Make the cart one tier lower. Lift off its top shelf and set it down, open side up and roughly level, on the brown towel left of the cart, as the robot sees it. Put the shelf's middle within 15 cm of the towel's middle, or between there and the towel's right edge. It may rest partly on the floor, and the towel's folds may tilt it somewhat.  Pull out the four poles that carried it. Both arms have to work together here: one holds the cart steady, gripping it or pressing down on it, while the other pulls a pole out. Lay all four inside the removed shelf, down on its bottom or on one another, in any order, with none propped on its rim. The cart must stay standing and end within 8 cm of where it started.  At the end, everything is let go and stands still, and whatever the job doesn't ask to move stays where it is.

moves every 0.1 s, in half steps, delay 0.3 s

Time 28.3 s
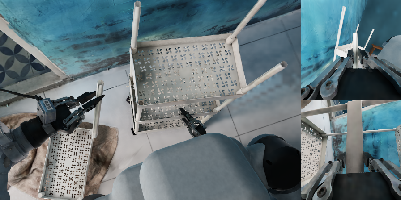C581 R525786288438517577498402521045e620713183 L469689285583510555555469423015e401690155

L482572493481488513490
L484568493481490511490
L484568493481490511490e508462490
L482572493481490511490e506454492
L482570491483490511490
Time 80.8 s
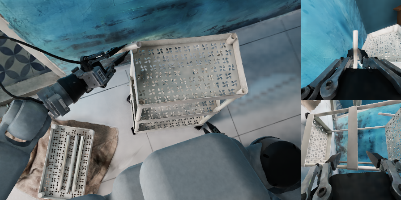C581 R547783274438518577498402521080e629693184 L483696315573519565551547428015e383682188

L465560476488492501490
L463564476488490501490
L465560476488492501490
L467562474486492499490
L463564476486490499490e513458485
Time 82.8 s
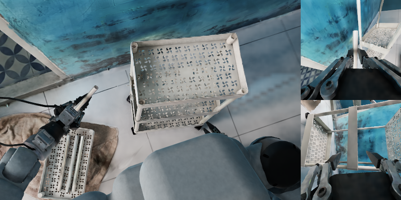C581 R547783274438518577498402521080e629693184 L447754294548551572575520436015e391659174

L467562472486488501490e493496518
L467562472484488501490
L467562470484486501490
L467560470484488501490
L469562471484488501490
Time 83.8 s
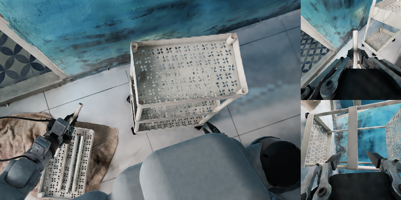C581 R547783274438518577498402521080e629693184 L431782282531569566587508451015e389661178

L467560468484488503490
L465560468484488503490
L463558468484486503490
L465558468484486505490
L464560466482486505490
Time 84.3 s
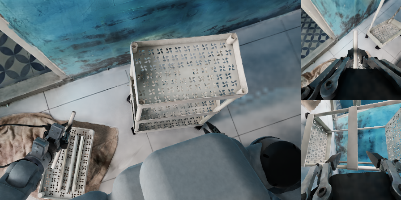C581 R547783274438518577498402521080e629693184 L421798275521579558592504462015e387667180

L465556468482488503490
L463556470484488505490
L461558470484486507490
L465556468484488505490
L463556468484488505490
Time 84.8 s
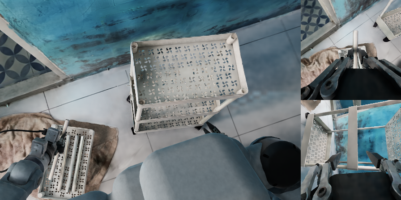C581 R547783274438518577498402521080e629693184 L412812268511587548596503473015e385673183

L461560468484488507490
L465558470486490507490
L469560473488490507490
L469566475488492507490
L475566475488494505490
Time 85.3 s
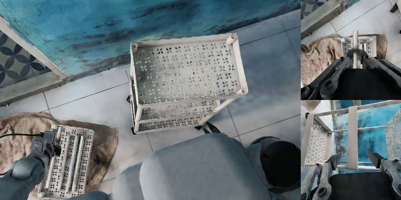C581 R547783274438518577498402521080e629693184 L403826262501593536598505482015e384682186

L483564483494496504490
L492560490
L498554492e508548500
L496536494e508536496
L496530494
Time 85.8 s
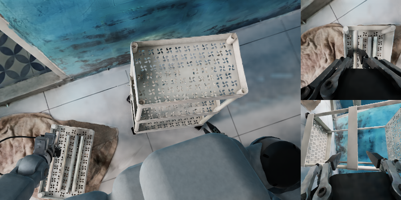C581 R547783274438518577498402521080e629693184 L399841259496595530599508486015e384693189

L496528496
L500526498
L500520496
L502518494
L502516494
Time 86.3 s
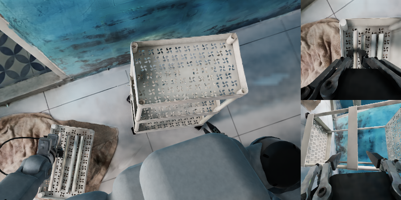C581 R547783274438518577498402521080e629693184 L398849259496595530599509487015e385700190

L502514496
L502514496
L502514496
L502510494
L502506494498500500514
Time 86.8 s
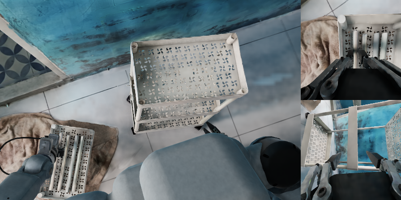C581 R547783274438518577498402521080e629693184 L398852259495595530599509487015e386703191

L502504494498500500513
L502502496500500500511
hold
L502502496
hold
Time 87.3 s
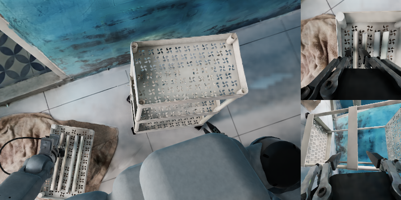C581 R547783274438518577498402521080e629693184 L398854258496595530599509487025e386704191

hold
hold
hold
hold
hold
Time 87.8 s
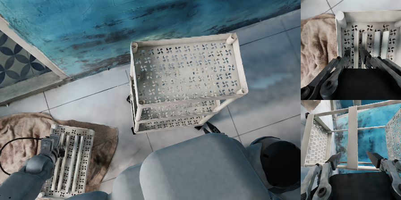C581 R547783274438518577498402521080e629693184 L398854258495595530599509487027e386703190

L500472500
L500444500
L498410508500500500509
L499390520500500498509
L497382532502500498522
L498384534502502500518
L501406530502502500521
L501426526504500498512
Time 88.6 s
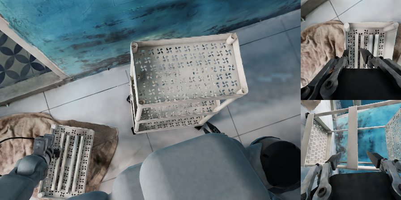C581 R547783274438518577498402521080e629693184 L397836258496596528599508487036e384690187

L501462514502500498507
L500486508
L502496504
L502496506
L502496506
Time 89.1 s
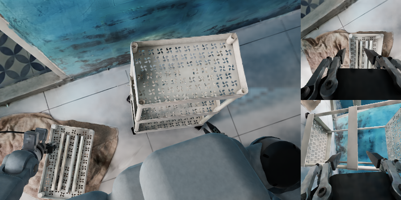C581 R547783274438518577498402521080e629693184 L396819262496596529599508487059e384677184

L500498504
hold
hold
hold
hold
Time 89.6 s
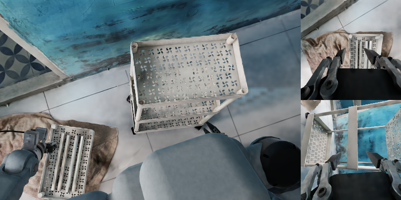C581 R547783274438518577498402521080e629693184 L397819262496596529599508487059e384677184

hold
hold
hold
hold
hold
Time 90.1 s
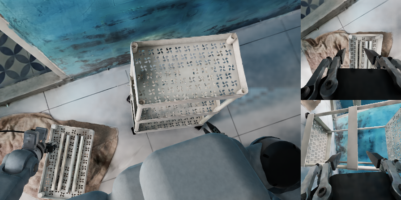C581 R547783274438518577498402521080e629693184 L397819262496596529599508487059e384677184

hold
hold
hold
hold
hold
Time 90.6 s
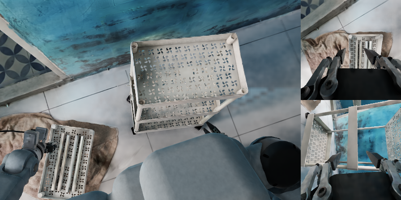C581 R547783274438518577498402521080e629693184 L397819262496596529599508487059e384677184

done
